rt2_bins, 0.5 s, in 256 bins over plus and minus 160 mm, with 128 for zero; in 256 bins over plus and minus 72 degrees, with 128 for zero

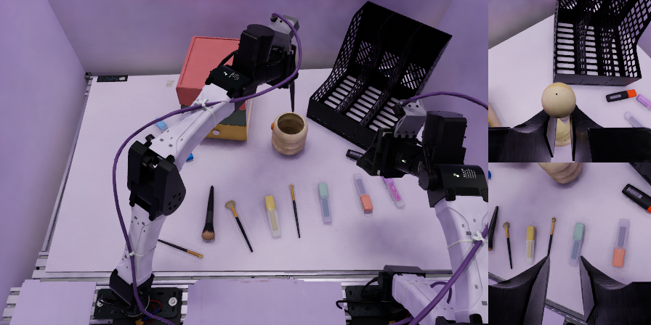R 256 -240 236, 71 40 -58, 23 -91 -35, 33. L 495 -89 275, 67 -65 -36, -63 -76 18, 13. Camera -184 20 942, 53 2 -85, -1 -100 -3

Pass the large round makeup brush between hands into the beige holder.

0 117 119 129 110 102 127 153 127 126 122 129 129 127 255
